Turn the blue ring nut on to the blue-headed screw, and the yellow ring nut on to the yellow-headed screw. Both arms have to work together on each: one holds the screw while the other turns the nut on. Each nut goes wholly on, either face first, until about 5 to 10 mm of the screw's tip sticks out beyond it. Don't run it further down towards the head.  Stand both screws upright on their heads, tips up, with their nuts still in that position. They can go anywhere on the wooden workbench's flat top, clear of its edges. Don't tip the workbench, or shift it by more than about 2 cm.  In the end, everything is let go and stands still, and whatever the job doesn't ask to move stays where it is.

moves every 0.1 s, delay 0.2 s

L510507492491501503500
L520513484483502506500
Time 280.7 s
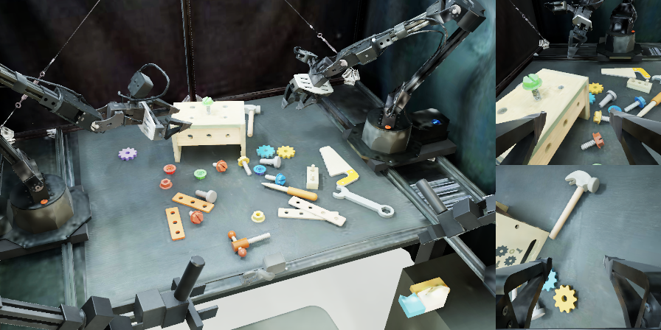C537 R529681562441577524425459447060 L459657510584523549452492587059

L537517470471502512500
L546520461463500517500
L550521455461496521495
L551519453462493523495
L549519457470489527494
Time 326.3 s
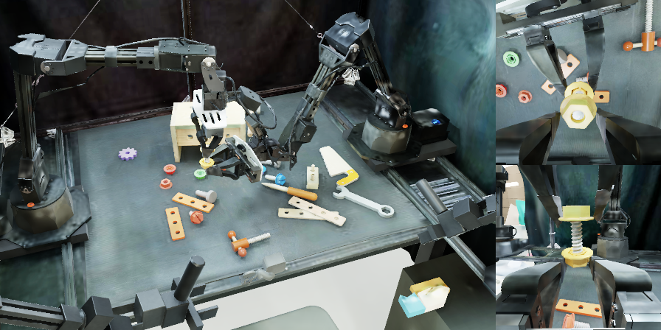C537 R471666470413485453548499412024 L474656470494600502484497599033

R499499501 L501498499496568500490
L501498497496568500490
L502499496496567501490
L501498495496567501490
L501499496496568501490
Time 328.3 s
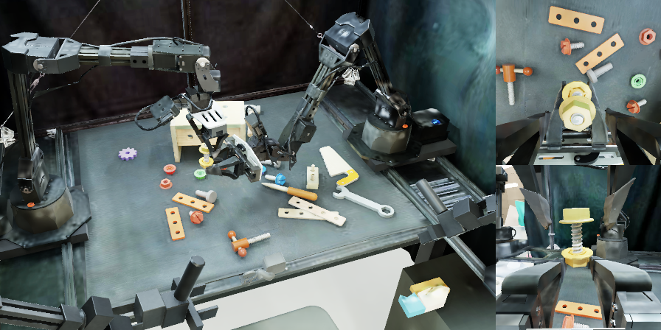C537 R471666470413484453547499412024 L476656472495600503556505417051

L500500495503436498500
L500500495503436498500
L500498495503436498500
L501498494503435498500
L501498496503435497500
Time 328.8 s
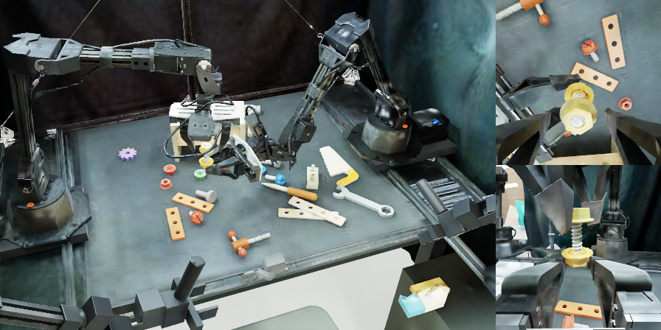C537 R471666470413484453547499412024 L474657472494600503599505511051

L501498496503435497500
L502498496503435497500
L503497496503434497500
L503497497503434497500
L503497497503434497500
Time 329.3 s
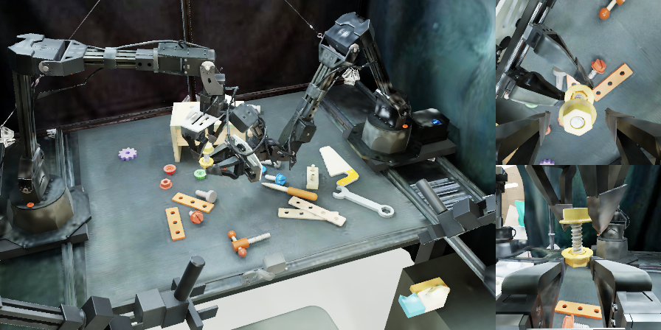C537 R471666470413484453547499412024 L474657471494600503537500593051

L503498498503434497500
L503497498504435497500
L503496498504435496500
L502494498504434496500
L502495499504434496500
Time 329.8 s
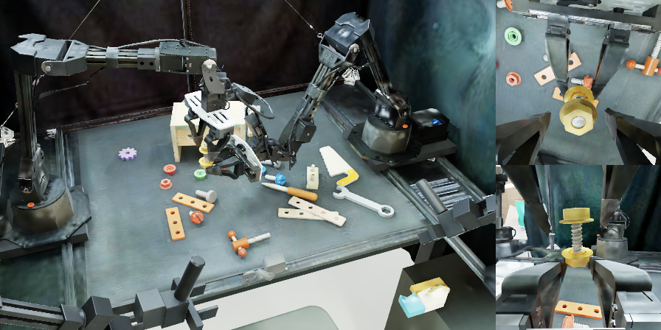C537 R471666470413485453547499412024 L474657470494600502435494575051

L501495500504434497500
L501497500504435497500
L500497501504435497500
L499497501503448498500
L498497501502461499500
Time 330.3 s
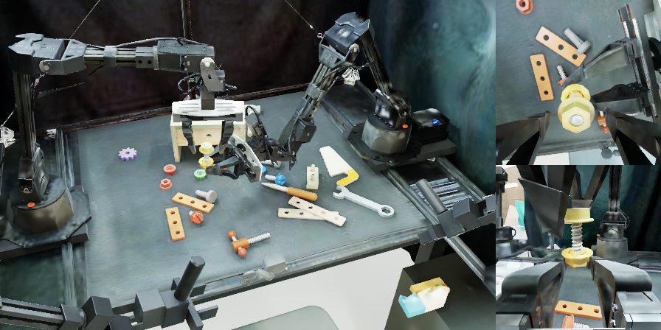C537 R471666470413485453547499412024 L476657470495600503403496476051

L498497500501480499500
L498498500500492499500
L497498499
L497498500
L497497499
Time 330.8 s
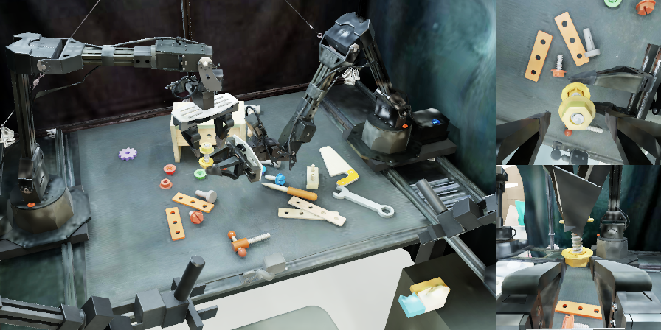C537 R471666470413485453547499412024 L476657470495600503423498437051

L497498499
L498498499
L498498500
L498498499
L498498499
L498498499
L498498499
L498498499
L498498498500488500500
L498498498501476499500
L498498498502457499500
L499498497503443499500
L499499497503446499477
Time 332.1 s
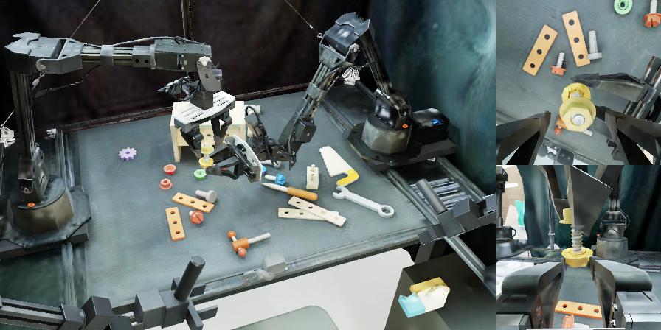C537 R471666470413485453547499412024 L476656471495600502439499421051

L498499497502454499477
L498498496501474499460
L498499496500490500467
L498498496500498500467
L498500495500501500467
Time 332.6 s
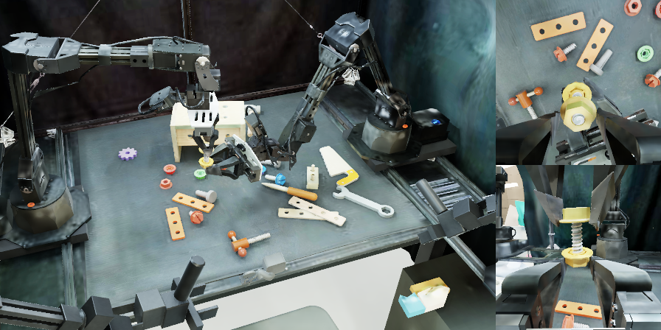C537 R471666470413485453547499412024 L476656471495600502505503400033

L500500497499515500490
L501502498498529501490
L500502497497548502490
L499501497497560502490
L499501497496565502490
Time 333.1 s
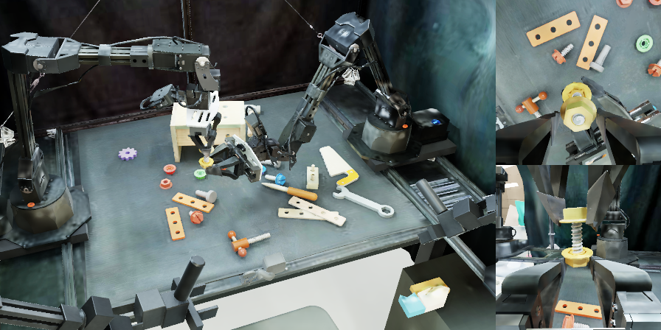C537 R471666470413485453547499412024 L476656471496600503481502402033

L499501498496567503490
L499501497496567503490
L499501497496567502490
L499501498496567502490
L500502497496568502490
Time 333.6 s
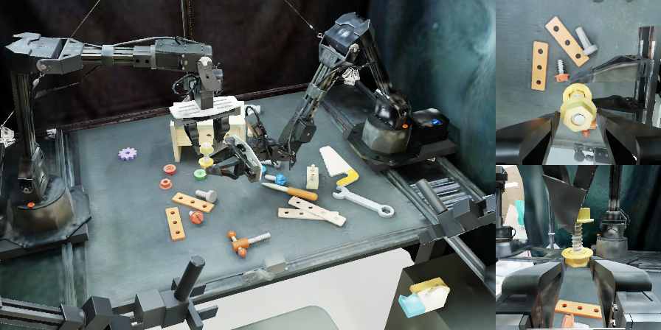C537 R471666470413485453547499412024 L476657470496600502405496468033

L500501498497568502490
L501501499497568501490
L501501498497568501490
L501502499496568502490
L500500499496568501490
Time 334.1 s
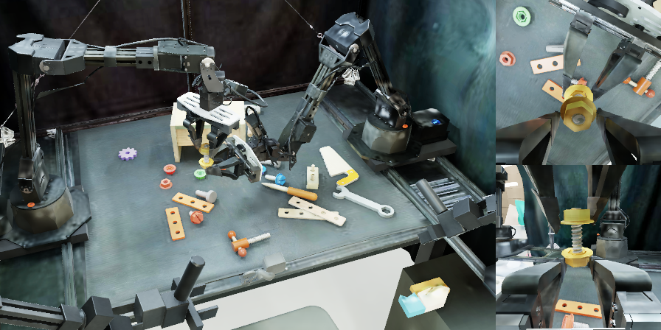C537 R471666470413485453547499412024 L474657470495600502428495569033

L500498498496568500490
L501499498497567500490
L501499498497567500490
L501499498497568501490
L501499497496568501490
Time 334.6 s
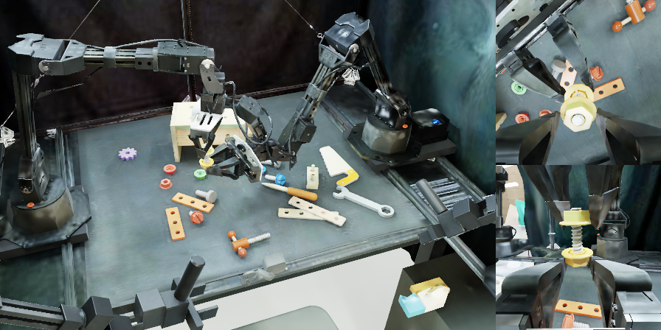C537 R471666470413485453548499412024 L474657471495600502527500596033

L502499497496568501490
L502499497496568501490
L502499497496567501490
L501499498496567501490
L501499497496567501490
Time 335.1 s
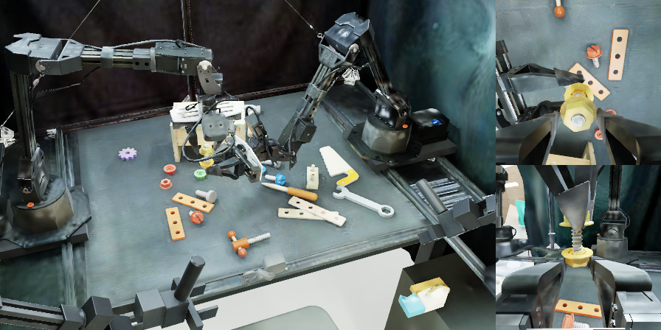C537 R471666470413485453548499412024 L474657472495600502598505520033

L501499497496567501490
L500499496496567501490
L500499496495567501490
L499500496496557502490
L499501497497547502490
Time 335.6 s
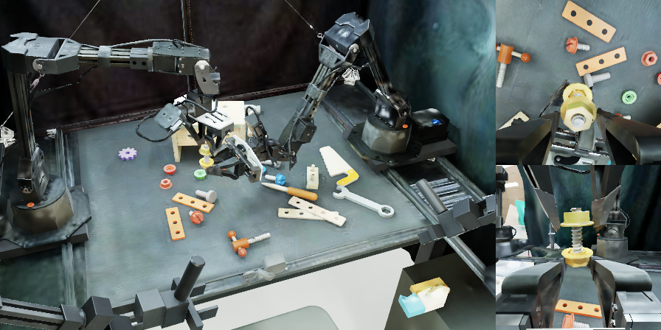C537 R471666470413485453548499412024 L476657472495600503562505422033

L499500498498527501519
L499500498499511500519
L498500497500489500517
L498499496501473499500
L498499496502454499500
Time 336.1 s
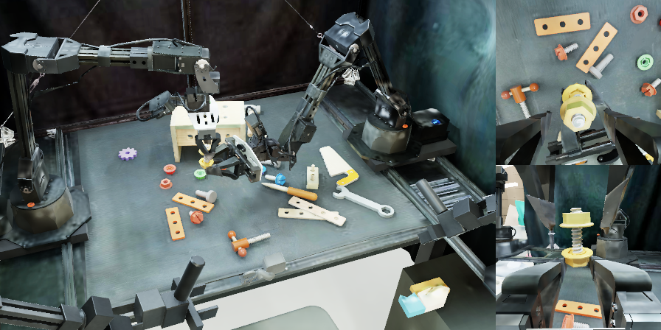C537 R471666470413485453547499412024 L476657472496600503519504402050

L500499496502442498500
L500500496503437498500
L500501496503436499500
L500501495503436499500
L501500496503436498500
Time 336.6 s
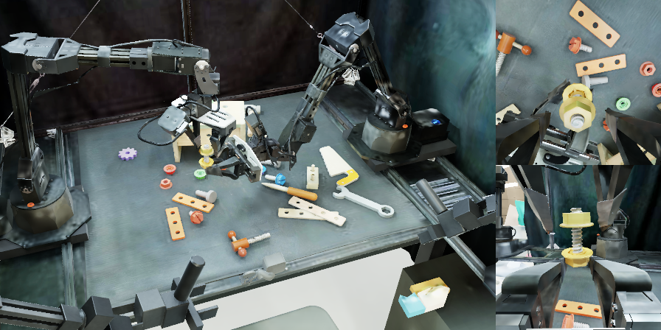C537 R471666470413485453547499412024 L475658472495600503586505449051

L501499495503436498500
L501499495503435498500
L502499495503435498500
L503499496503435497500
L503498496503435497500
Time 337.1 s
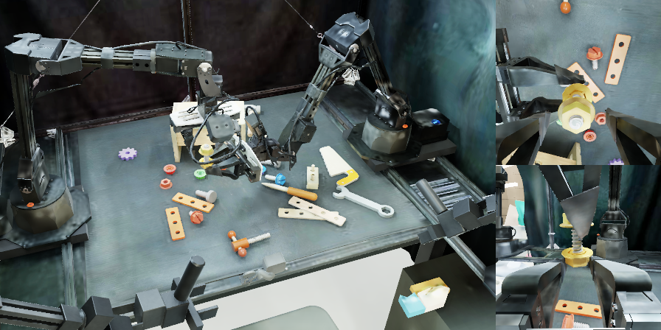C537 R471666470413485453547499412024 L473658472494600502585504553051

L503498496503435497500
L504498497504434497500
L504498498504434498500
L504497498503434497500
L505497498504434497500
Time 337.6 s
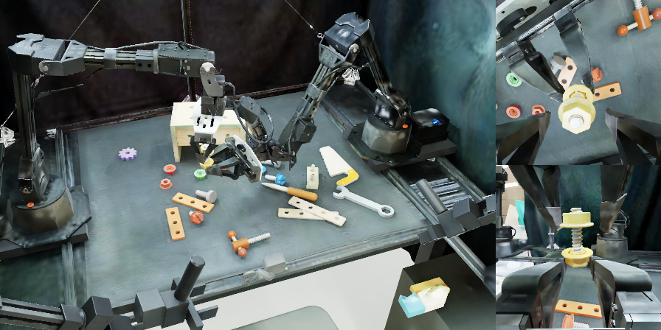C537 R471666470413485453547499412024 L473658470494600502493497600051

L504497498504434497500
L503496498504435497500
L503496499504435497500
L503495500504434496500
L502496501504435497500
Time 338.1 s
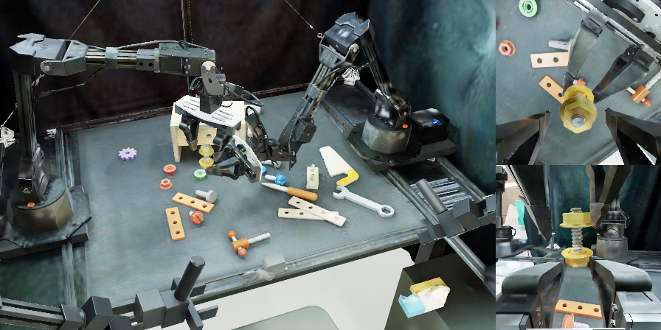C537 R471666470413485453547499412024 L474658469494600502409494540051

L501498500504435498500
L501498501503449498500
L499498500502462499500
L499498500501480499500
L498498500500492499500
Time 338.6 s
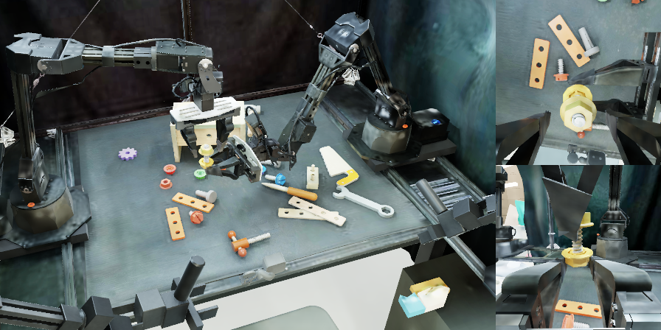C537 R471666470413485453547499412024 L476658470495600502416497447051

L498499500
L498498500
L498499500
L499498499
L499499499
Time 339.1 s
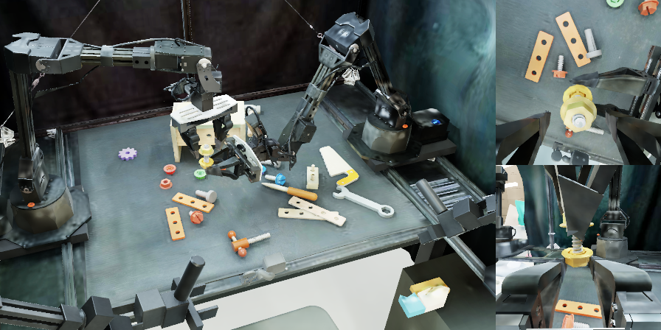C537 R471666470413485453547499412024 L476658470496600502423498437051

L499498499
L499498499
L499498499
L499498500
hold
L499498499
hold
L499498499
L499498499
L499498499
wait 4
L500500499501488500500
L501500499502476500500
L502500499503458499494
L501501499504446499494
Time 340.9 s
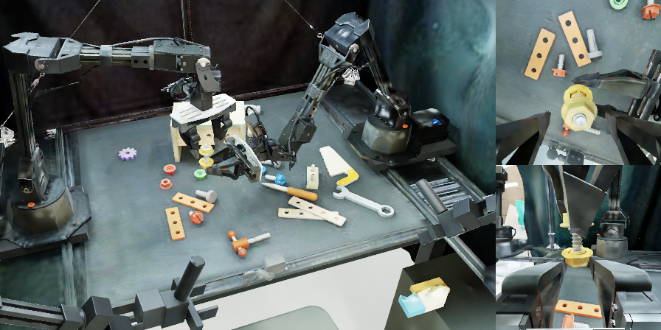C537 R471666470413485453547499412024 L476657470496600502430498429051

L501501498503455499460
L500501498502469499460
L500500497501486500467
L500500496500496500467
L501500496500503500467
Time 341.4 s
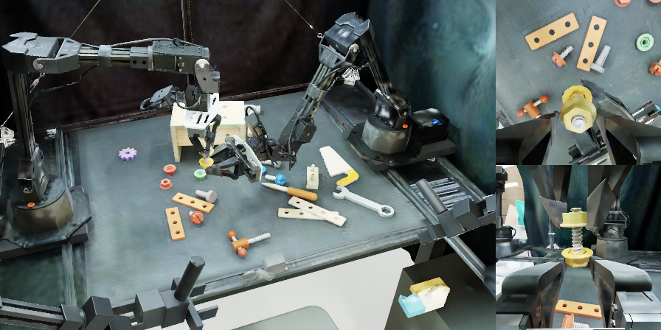C537 R471666470413485453547499412024 L476657471495600502488502401033

L502501496499507500490
L502502498498526501490
L503503499497544502490
L502503498497558502490
L502503498497564502490
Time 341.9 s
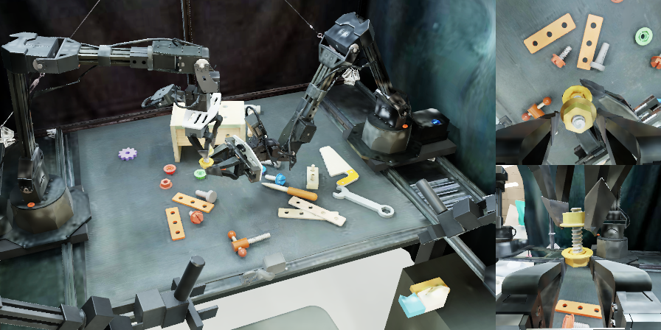C537 R471666470413485453548499412024 L476657471496600502470501405033

L501502498496566502490
L501503498496567503490
L501503497496567503490
L502503496496568502490
L501502497496568502490
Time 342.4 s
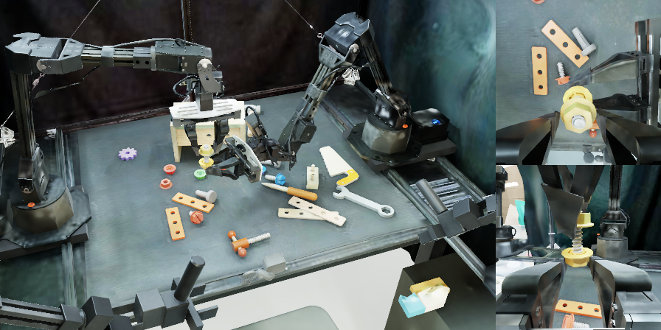C537 R471666470413485453547499412024 L475658470495600502403496477033

L502502497496568502490
L502502498497568501490
L502502498497568501490
L501503498497568502490
L500502498496568502490
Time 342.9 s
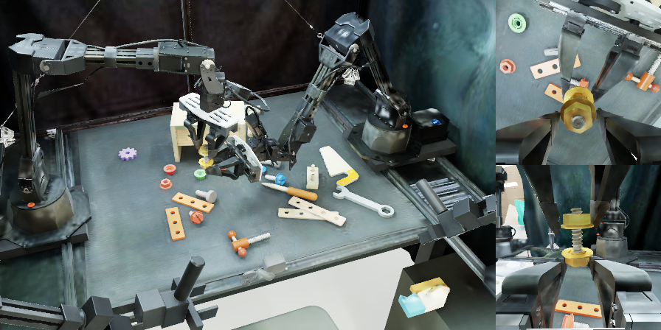C537 R471666470413485453547499412024 L474658470495600502435496576033

L501501499496568502490
L501501499496568501490
L501501498497568501490
L502501498497567501490
L502502497496567501490
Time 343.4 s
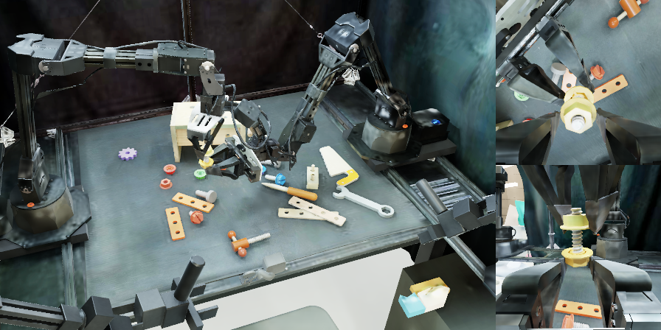C537 R471666470413485453547499412024 L474658471495600502537500593033

L503501497496568501490
L503501499496567501490
L502502500496567502490
L502501499496567502490
L502502499496566502490
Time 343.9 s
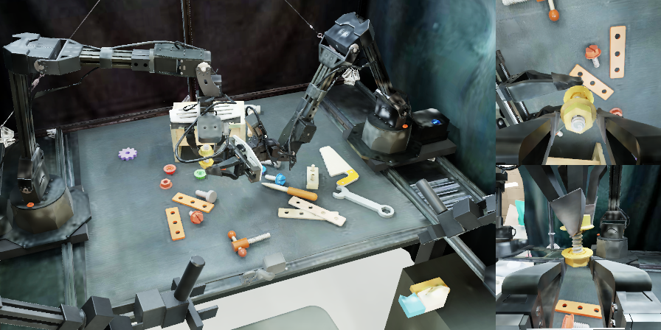C537 R471666470413485453547499412024 L474658472495600502599505509033

L502501499496566501490
L502501498496566501490
L501502498497561501490
L501502498497556502490
L501502499498537501490
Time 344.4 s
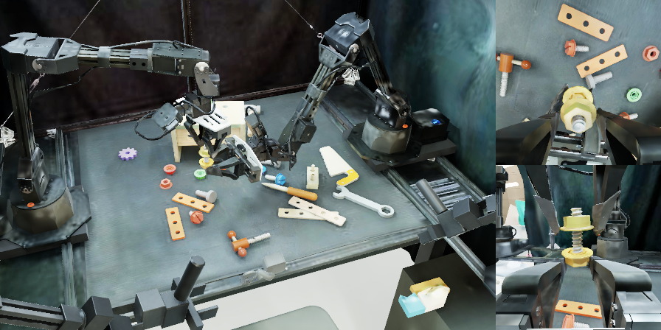C537 R471666470413485453548499412024 L475658472495600502555505417033

L501502499498520501490
L501502500499508501490
L501502500499503501490
L501502499
L501502500
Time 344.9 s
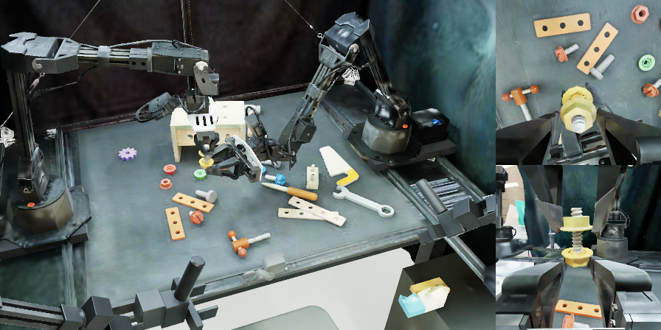C537 R471666470413485453548499412024 L476658471496600502515503401033

L501502500
L501502500
L501502499
L501502500
hold
L502501500
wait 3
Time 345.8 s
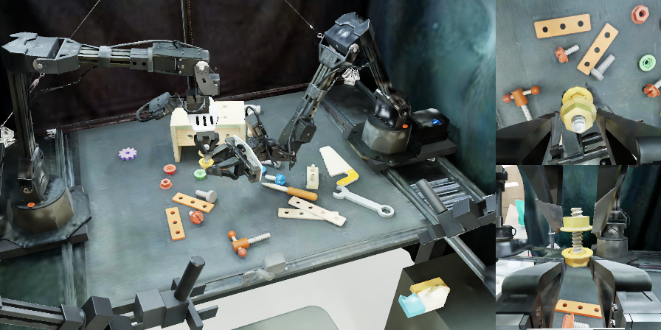C537 R471666470413485453547499412024 L475659471495600502514503401033

hold
R501500499500500500524 L501501500
R501501498500500500524 L500500499
R501500499500500500516 L499500499
R501502498
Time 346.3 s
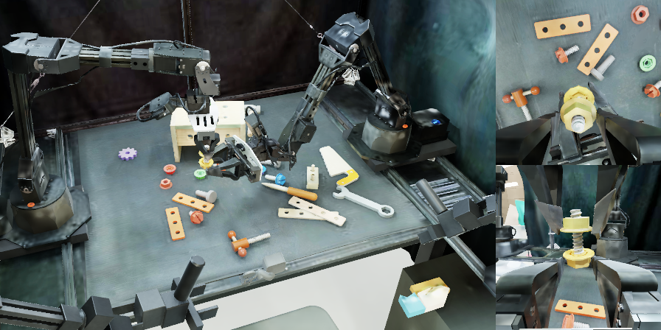C537 R471666470413485453547499412037 L476659471494600502514503401033

R501502499 L500494499
R500502500 L502489499500500499490
R503501500500499497500 L501481504500497498490
R505501502500499494500 L498476510500493499490
R516510511498499478500 L492477528501476498490
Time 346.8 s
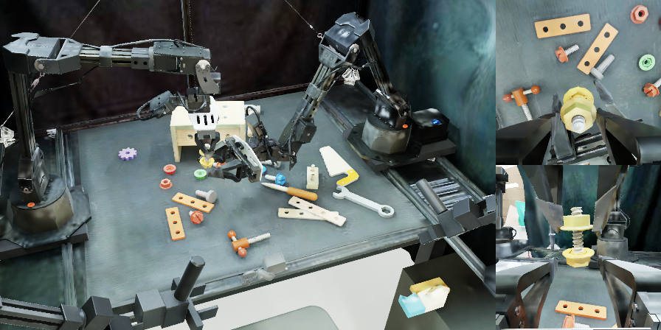C537 R471666470413485453548499412046 L476657471494600502514503401033

R527520520497500463500 L487479542501461497490
R535526528497503454494 L482485553502449497490
R539530533498507450494 L480490557502444497490
R540530535499511450491 L481495557502443497490
R540527534500514452494 L482498557502443498490
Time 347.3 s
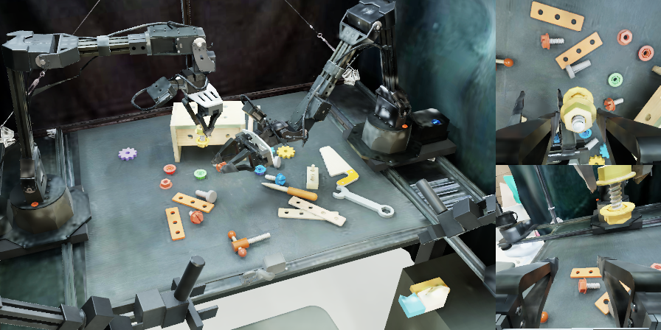C537 R480670475414520453541473413043 L471652487495600500560504420033

R542528534503518452491 L482500558502442498490
R543530536505522452493 L482502558502443498490
R545533536509527452492 L483502558502443497490
R547536536513530451495 L483503558502443497490
R543536532516529457500 L484505554502447497490
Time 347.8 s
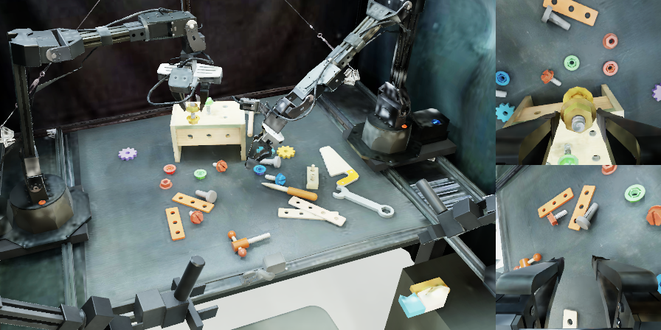C537 R498681489441576473488459410030 L462653513496600499600504500033

R538535527518527462500 L485506551502450497490
R524526517514518475500 L489508541502459498490
R514518511510510484500 L492508534502466498490
R506511506506504492500 L496507522501476498490
R503507503503501496500 L498505516501482497490
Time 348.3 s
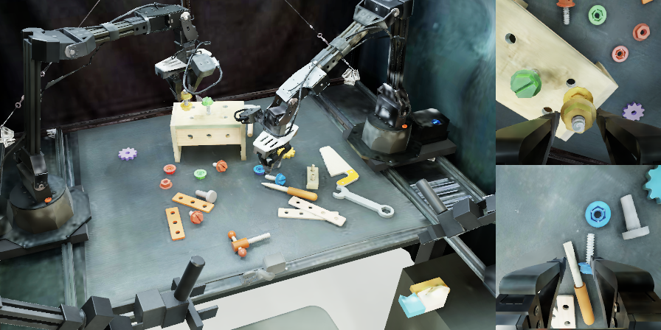C537 R513693501485599505439495421026 L455658535498600499572502570033

R502503502 L501501509502490497490
R502502503501500499500 L502498505502495498490
R501502503 L502497501
R501502503 L500498499500498500490
R503502503 L500496499
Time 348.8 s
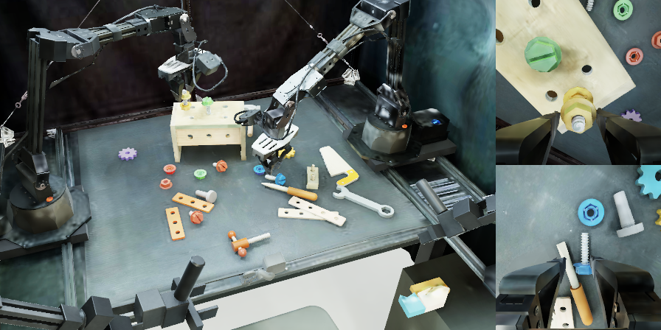C537 R514694501488599508436499423026 L454661540500600499557501582033

R502502503 L500495499
R503502503 L501493500
R502502503 L501494500
R503502503 L502494500
R502502503 L502494500
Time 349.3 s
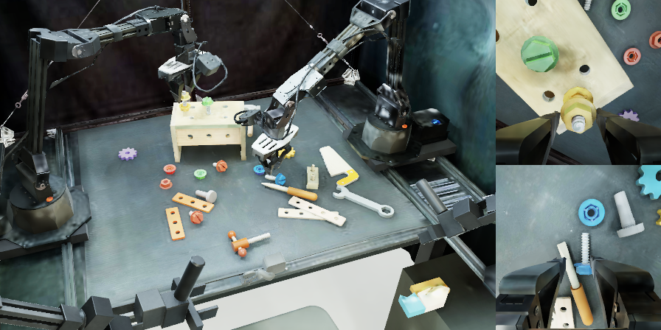C537 R514694501488599508436498423026 L453661540498600498556502583033

R502502503 L502494500
R502502503 L502495500
R503503503 L502494500
R503502503 L502494500
R502502503 L502494501
R502502502 L502494501
R502502502 L502494500
R502502502 L502495500
R502502502 L502495500
R503509505 L502499499501500499505
R504516508501501498500 L501504498
R504523510 L501508497
R502526510 L501511497
R501523508 L500508498
R501518505 L500505498
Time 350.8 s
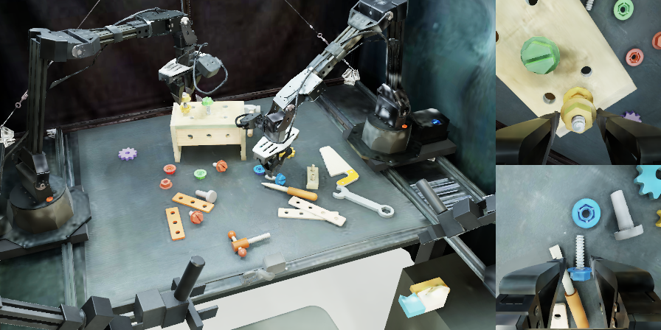C537 R515699503489599509436500423026 L453663540499600499556502583033

R501512503501500499495 L500502498
R502508502501500499495 L499501497
R501505501500500499490 L500501498500500500514
R501504500500500499490 L500501497499500501514
R500503500500500499490 L500500498500500500510
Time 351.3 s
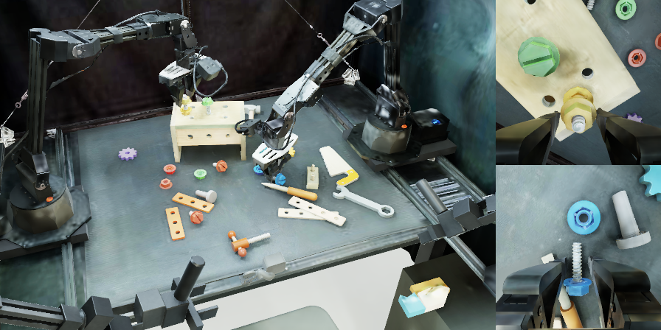C537 R515703505489599509437500423021 L453665540499600499556501583035

R501504500500500499492 L501497499
R500503500500501499494 L502484499502500498500
R500503500500500499495 L502474500502500497500
R501500501500499500495 L502467499502500497500
R501497501500497500495 L502465500502500497500
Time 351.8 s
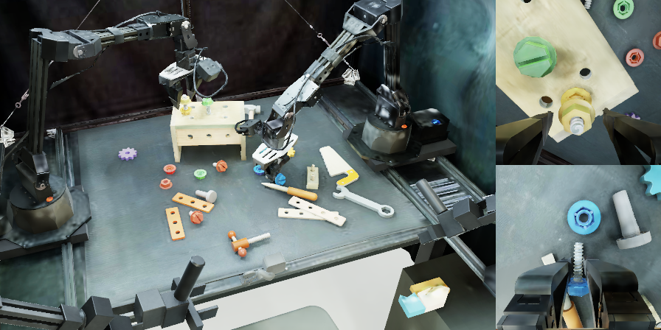C537 R515703504489599509436500423010 L453665540498600498556503583046

R503495502500491500505 L502471499503500497500
R506494503500485500500 L502479499502500497500
R508495503499483500500 L502488500
R509498503499482500500 L502493500501500499500
R509502504499484500500 L501494500
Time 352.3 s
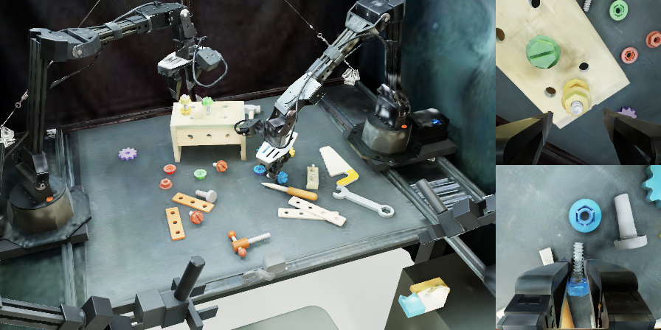C537 R516702505489599508447501415010 L453658540498600498556503583046

R507504503499486500500 L501494500
R505506502500490500500 L502495500
R503506502500493499500 L502495500
R502505502500497499500 L502495500
R502504501 L502495500
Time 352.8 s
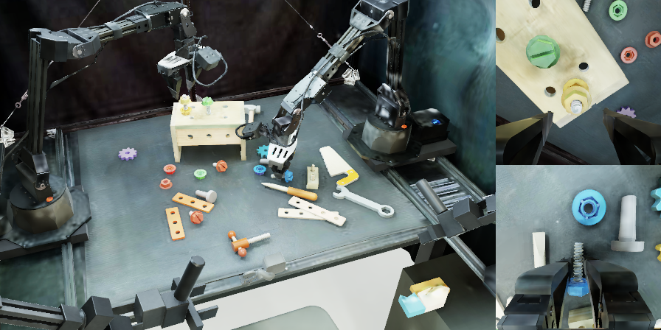C537 R519703506487599505467500405010 L453658540498600498556503583046

R501502501500500500533 L502495500
R498499499499499501533 L502495500
R499499500500499501522 L502495500
R500500500500500500505 L501495500
L501496500
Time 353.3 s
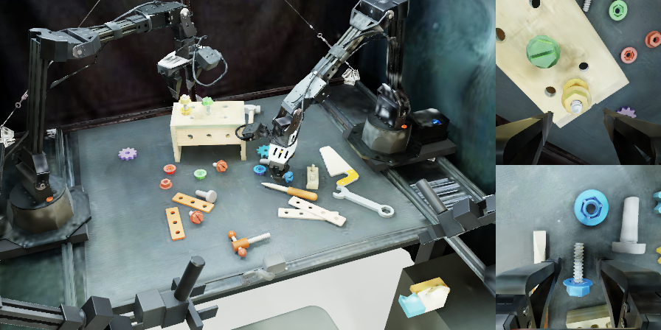C537 R519703506487599504470500405039 L453657540498600498556503583046

L501496500
L501497499
L501496499
L501497499
L501496499
L501495499
L501495499
L501496499
L501497499
L501495499
L501496499
L500497499
L500496499
L501496499
L501496499
L501495499
L501496499
L500497500
L501496499
L500497499
R500498500499500499500 L501497499
R501496499499501499500 L501496499
R504495498499501496507 L500496500
R507495496498500494507 L501497499
R512499495497500491500 L501495499
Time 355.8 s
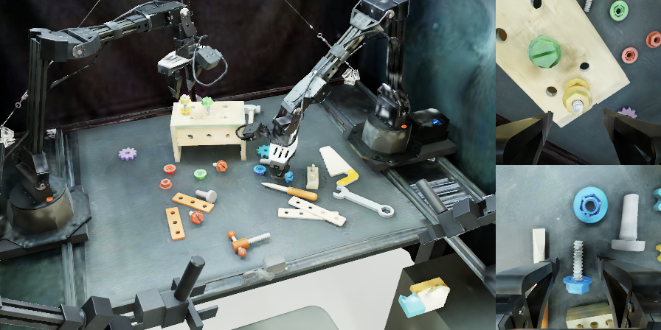C537 R520703506489599504469500405043 L453657540499600498556502583046

R514502495497501489500 L501496499
R514503495497501490500 L501496499
R514504495497500490500 L501496499
R509504496497500493500 L500496499
R506503497498501495500 L501496499
